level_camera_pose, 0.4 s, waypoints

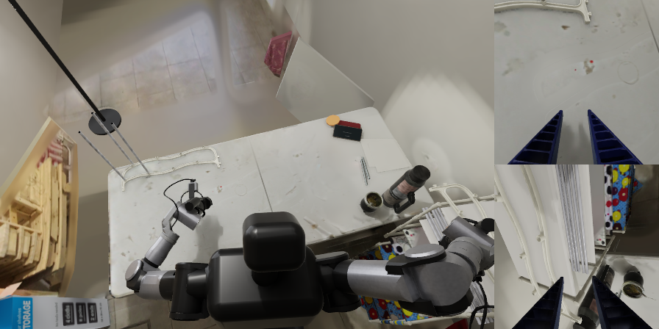R 722 1025 226, 47 87 10, -88 48 -5, 38. L -241 1306 505, 10 80 59, 98 -17 6, 34. Camera 1447, -2 88 47, 100 2 0
R680756306547587510412548495038 L440826376510580559598483506034

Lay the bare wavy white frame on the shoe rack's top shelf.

done
